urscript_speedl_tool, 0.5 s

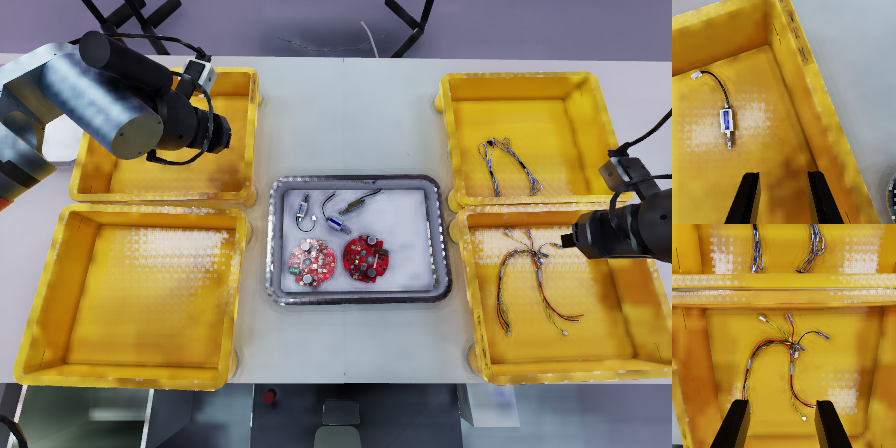R 394 461 111, -1 99 10, 100 1 2, 45. L -226 510 331, 14 89 42, 95 0 -32, 31. Camera 611, 1 96 29, 100 -1 0

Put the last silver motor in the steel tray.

speedl(in_tool([0.000, 0.000, 0.000, 0.00, 0.00, 0.00]), a=5) # right
rq_move(0) # right
speedl(in_tool([0.015, -0.113, 0.080, 0.11, 0.08, -0.21]), a=5) # left
rq_move(76) # left
